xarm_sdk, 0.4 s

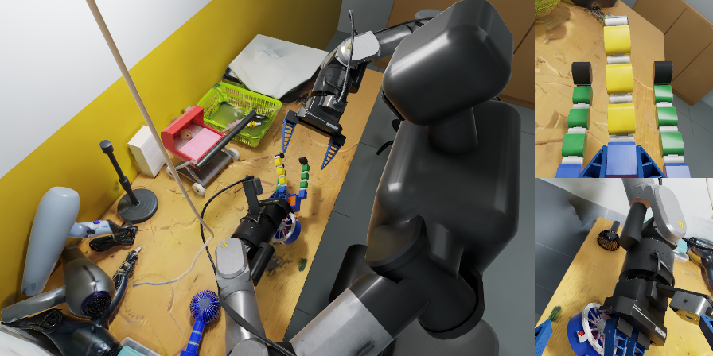R 267 -23 268, -7 91 -40, 90 23 38, 100. L 311 -3 113, 6 -97 -23, -81 -18 56, 18. Camera 118 469 866, 27 -53 -81, -89 -45 0
right.set_servo_cartesian([266.6, -22.8, 268.2, 136.7, -56.4, 142.6])
right.set_gripper_position(842)
left.set_servo_cartesian([310.8, -3.1, 113.0, 112.1, -52.8, -14.2])
left.set_gripper_position(152)

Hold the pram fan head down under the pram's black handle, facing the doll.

right.set_servo_cartesian([266.7, -22.9, 268.1, 136.7, -56.4, 142.7])
right.set_gripper_position(848)
left.set_servo_cartesian([303.9, -29.0, 160.8, 86.5, -4.4, 11.0])
left.set_gripper_position(0)
